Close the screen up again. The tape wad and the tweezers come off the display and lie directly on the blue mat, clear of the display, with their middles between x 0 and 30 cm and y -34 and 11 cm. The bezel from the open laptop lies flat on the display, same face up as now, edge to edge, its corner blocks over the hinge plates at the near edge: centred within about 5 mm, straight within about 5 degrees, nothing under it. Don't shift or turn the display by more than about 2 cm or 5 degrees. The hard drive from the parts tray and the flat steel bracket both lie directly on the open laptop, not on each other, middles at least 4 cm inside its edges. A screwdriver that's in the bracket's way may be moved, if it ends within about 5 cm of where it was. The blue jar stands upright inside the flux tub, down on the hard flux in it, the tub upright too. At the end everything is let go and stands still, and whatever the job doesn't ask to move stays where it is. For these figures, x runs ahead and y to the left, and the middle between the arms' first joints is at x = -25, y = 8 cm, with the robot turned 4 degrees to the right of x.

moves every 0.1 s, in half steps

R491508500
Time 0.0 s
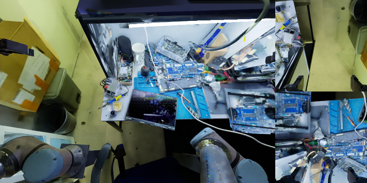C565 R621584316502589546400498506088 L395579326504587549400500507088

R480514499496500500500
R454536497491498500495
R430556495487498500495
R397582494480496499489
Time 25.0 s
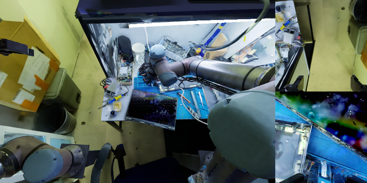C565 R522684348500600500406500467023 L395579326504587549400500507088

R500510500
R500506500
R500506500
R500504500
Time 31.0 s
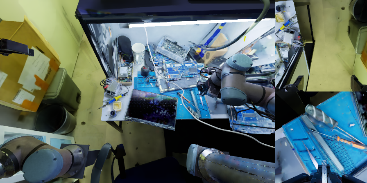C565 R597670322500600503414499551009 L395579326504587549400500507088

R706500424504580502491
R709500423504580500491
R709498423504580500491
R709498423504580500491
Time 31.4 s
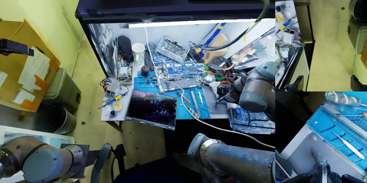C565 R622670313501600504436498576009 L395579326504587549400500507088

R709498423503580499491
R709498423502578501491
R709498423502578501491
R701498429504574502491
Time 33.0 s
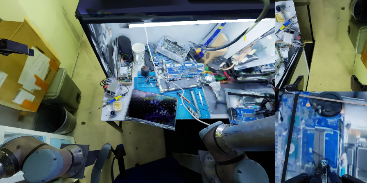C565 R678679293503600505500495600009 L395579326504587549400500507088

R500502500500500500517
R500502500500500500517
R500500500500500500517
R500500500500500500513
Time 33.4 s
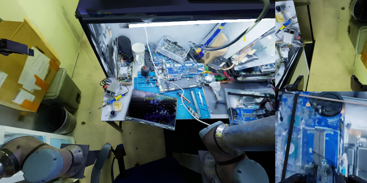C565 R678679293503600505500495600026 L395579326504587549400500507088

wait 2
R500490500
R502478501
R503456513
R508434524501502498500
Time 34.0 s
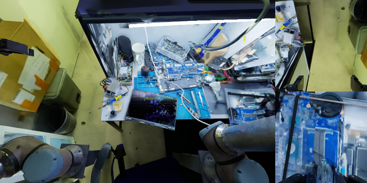C565 R678677293503600505500495600027 L395579326504587549400500507088

R512436560501508498500
R517444590501514498500
R521460617502518501500
R522476635502522501500
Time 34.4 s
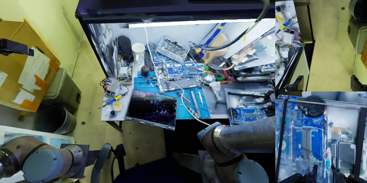C565 R680671300503600505504495600027 L395579326504587549400500507088

R520486630502520501500
R519494620502518501500
R515500593500514500500
R511506571500510500500
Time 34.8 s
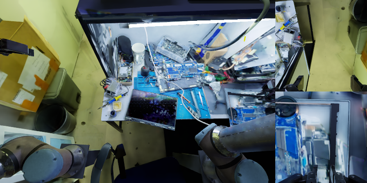C565 R682670316503600505512494599027 L395579326504587549400500507088

R507506544
R504506527
R502502514
R503500508
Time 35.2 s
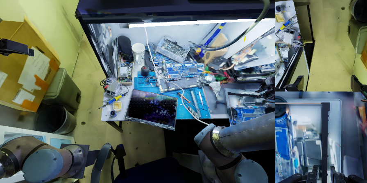C565 R683670320503600505514495599027 L395579326504587549400500507088

R502500505
hold
hold
hold
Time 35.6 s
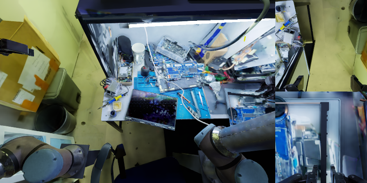C565 R683670321503600505515495599027 L395579326504587549400500507088

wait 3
R500512500
R500524500
R500536500
R498546499
R496546498
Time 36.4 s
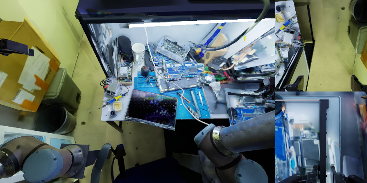C565 R684673321504600505515494599027 L395579326504587549400500507088

R496542498
R496532498
R496524498
R496516498
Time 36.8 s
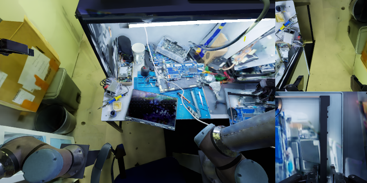C565 R683678321504600505515494599027 L395579326504587549400500507088

R496510498
R496506498
R498504499
R498504499499500502474
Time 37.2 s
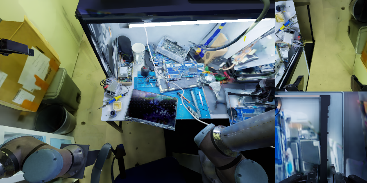C565 R683679321504600505515494599027 L395579326504587549400500507088

R498502499500500500474
R498502499500500500474
R500500500
R500500500500500500483
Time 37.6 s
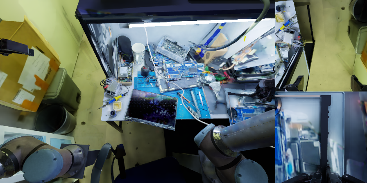C565 R683679321503600505515495599010 L395579326504587549400500507088

R500498500500500500491
R500498500500500500491
R500498500500500500491
R500488500
R500478500
R502456501
R504436502
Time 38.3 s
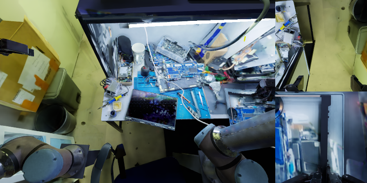C565 R683678321503600505515495599010 L395579326504587549400500507088

R504436502
R502442501
R502460501
R502474501
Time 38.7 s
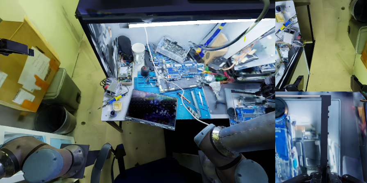C565 R683670321503600505515495599010 L395579326504587549400500507088

R502486501
R502492501
R502494501
R502496501
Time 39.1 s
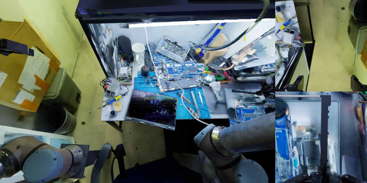C565 R683669321503600505515495599010 L395579326504587549400500507088

hold
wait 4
R491494500
R482486500
R435476504500486500491
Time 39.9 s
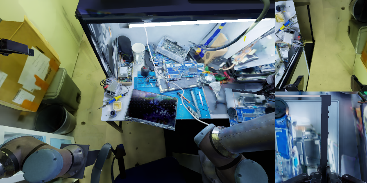C565 R682668321504600505514494599010 L395579326504587549400500507088

R389470506497472501491
R320476508497442501491
R264482508496416500491
R224492501496396500491
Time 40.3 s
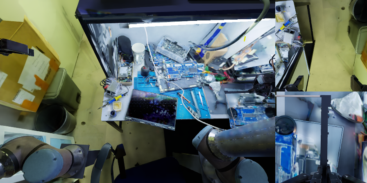C565 R664664323503600505494495600010 L395579326504587549400500507088

R201498494494382499491
R193502480494376499491
R192502469494374499491
R199504454494372499491
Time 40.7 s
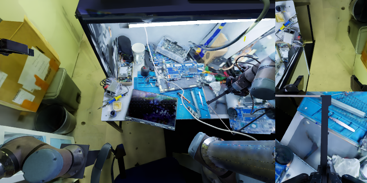C565 R628664322501600504447497585010 L395579326504587549400500507088

R207504445494372499491
R217504432494372499491
R227504422494372499491
R241504413496372500491
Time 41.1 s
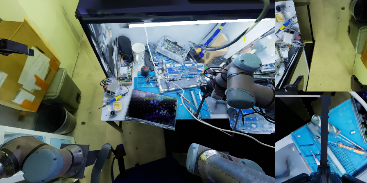C565 R593664316500600502411499545010 L395579326504587549400500507088

R252504405496372500491
R266504399496372498491
R278504394498372499491
R295504391498374499491
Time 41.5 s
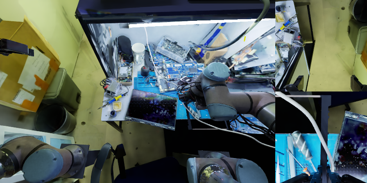C565 R564664305500600500400500494010 L395579326504587549400500507088

R307504391498374499491
R320506395498374499491
R332506399498374499491
R344504410500372500491
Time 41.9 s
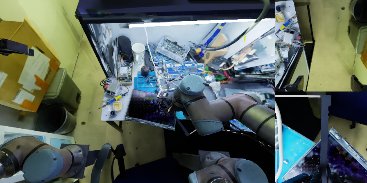C565 R544665294500600500414500450010 L395579326504587549400500507088

R353504419500372500491
R369508432500378500491
R383512444500382500491
R400526459500408500491
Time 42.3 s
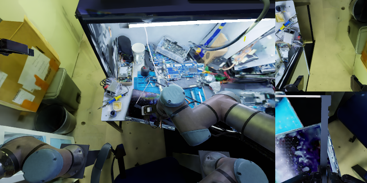C565 R525666284500600500455499411010 L395579326504587549400500507088

R413540473500434500491
R434544484500460500491
R451544490500478500491
R469532495500488500491
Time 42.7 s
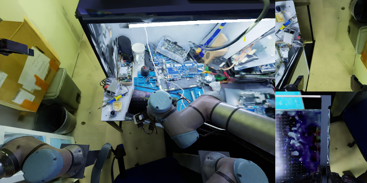C565 R517670282500600500475499403010 L395579326504587549400500507088

R481522497
R490512497
R496508498
R498504499
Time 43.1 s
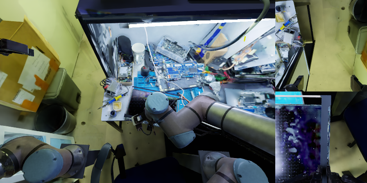C565 R515672281500600500477500403010 L395579326504587549400500507088

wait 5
R501512498
R501524498
R501538498
R501548498
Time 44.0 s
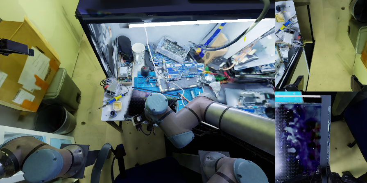C565 R514675281500600500478500403010 L395579326504587549400500507088

R501550498
R501548498
R501540498
R501530498
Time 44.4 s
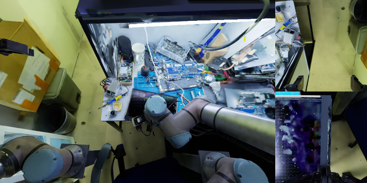C565 R514680281500600500478500403010 L395579326504587549400500507088

R501520498
R501512498
R501506498500500500517
R500504500500500500517
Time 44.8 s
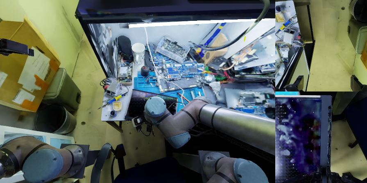C565 R514682281500600500478500403010 L395579326504587549400500507088

R500502500500500500517
R500500500500500500517
R500500500500500500513
hold
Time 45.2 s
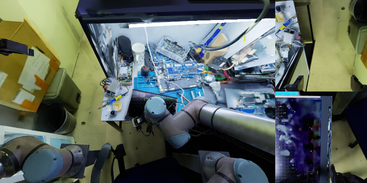C565 R514682281500600500478500403027 L395579326504587549400500507088

hold
R500488500
R500476500
R495446502
R486418506
R462416512504522502505
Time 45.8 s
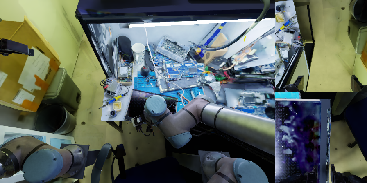C565 R514677281500600499477499403027 L395579326504587549400500507088

R440422516508544506505
R401444525513572509511
R370462534516596513511
R346478542519612515514
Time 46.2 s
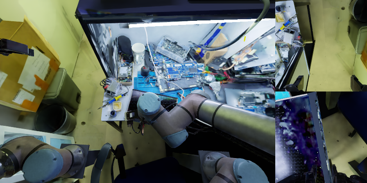C565 R504670284497600504453503412033 L395579326504587549400500507088

R329488547520620517512
R322494548520624517515
R318496547522626518513
R323498546520622517514
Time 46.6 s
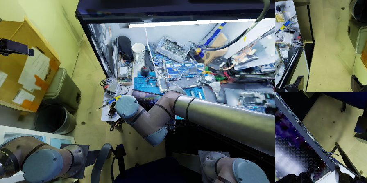C565 R483669290496599515416504446046 L395579326504587549400500507088

R331498543520618517512
R355504537518598514511
R376510530514582512508
R408516522510556507505
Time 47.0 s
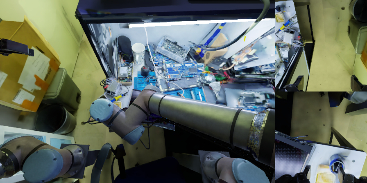C565 R466669294498597523401502487056 L395579326504587549400500507088

R433520517506534505500
R459518510503518504500
R476512508502508501500
R487506504
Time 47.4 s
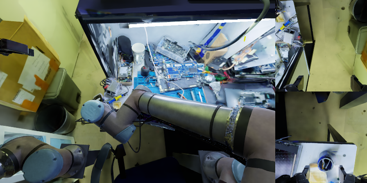C565 R460672295500597525400500498058 L395579326504587549400500507088

R492502503
R496500503
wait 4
R500510500
R500520500
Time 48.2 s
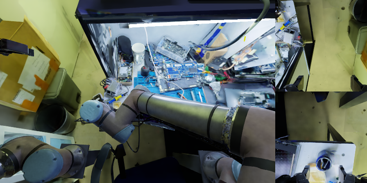C565 R459672296500597526400500498058 L395579326504587549400500507088

R500532500
R501540498
R503544499
R503544499
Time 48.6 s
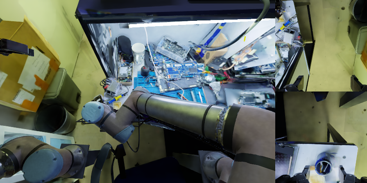C565 R459676296500597526400500498058 L395579326504587549400500507088

R503536499
R503528499
R503520499
R503512499
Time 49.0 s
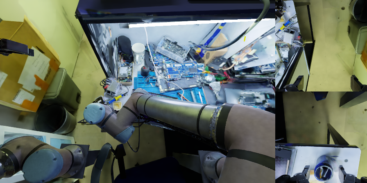C565 R459679296500597526400500498058 L395579326504587549400500507088

R501508498500500500460
R501504498500500500460
R501504498500500500460
hold
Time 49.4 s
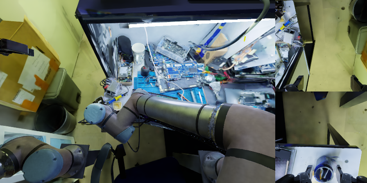C565 R459680296500597526400500498043 L395579326504587549400500507088

R501502498500500500460
R501500498500500500464
R501500498500500500464
R501500498500500500464
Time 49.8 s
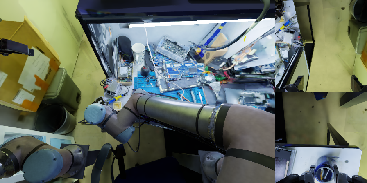C565 R459680296500597526400500498037 L395579326504587549400500507088

R501490498
R501478498
R501458498
R500436500
R497434501
